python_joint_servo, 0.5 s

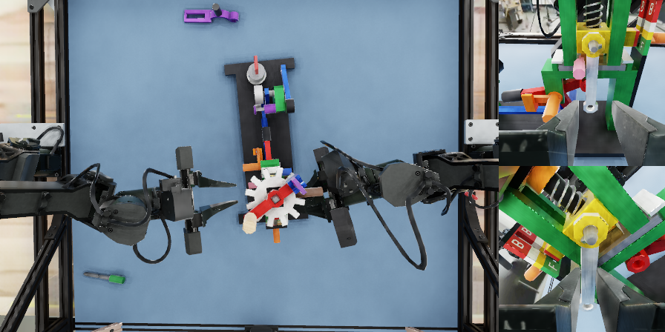R joints 7 100 22 66 -9 46, -77 -57 122, -28 94 -18, 69 6 -72, 12. L joints -18 98 25 56 -22 -6, -60 56 112, 9 -96 -26, -100 -9 -1, 27. Camera 4 2 697, -2 3 -100, 0 -100 -3
right.servo_j([0.114, 1.751, 0.393, 1.160, -0.156, 0.809])
right.gripper.move(0.012)
left.servo_j([-0.311, 1.719, 0.441, 0.971, -0.391, -0.103])
left.gripper.move(0.027)

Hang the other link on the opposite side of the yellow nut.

right.servo_j([0.121, 1.736, 0.397, 1.113, -0.122, 0.688])
right.gripper.move(0.000)
